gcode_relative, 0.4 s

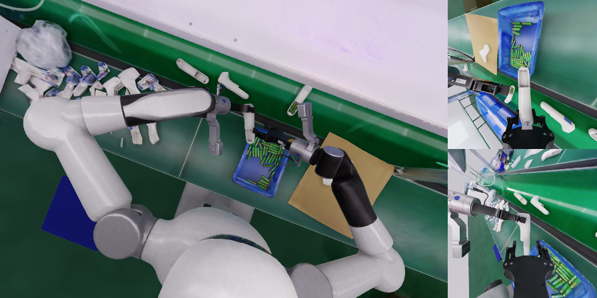R 390 -24 181, 19 79 -59, 53 -59 -62, 56. L 437 56 176, 28 -54 -80, -13 80 -59, 36. Camera 252 72 1005, 3 1 -100, 36 -93 0

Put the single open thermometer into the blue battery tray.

T1 G91 G1 X0.4 Y4.0 Z-2.7 A0.1 B0.2 C0.0 S55.8
T2 G91 G1 X-0.1 Y0.0 Z0.2 A0.0 B0.1 C0.1 S0.0
